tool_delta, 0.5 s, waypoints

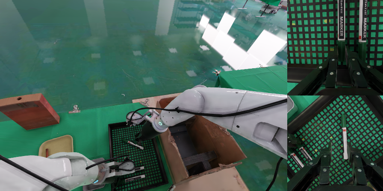R 6 645 259, -38 92 10, 44 8 89, 29. L -62 757 126, 26 95 16, 21 11 -97, 14. Camera 778, 6 75 65, 100 -7 0

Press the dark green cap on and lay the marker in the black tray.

R491513533495492490501 L496503500499500500486
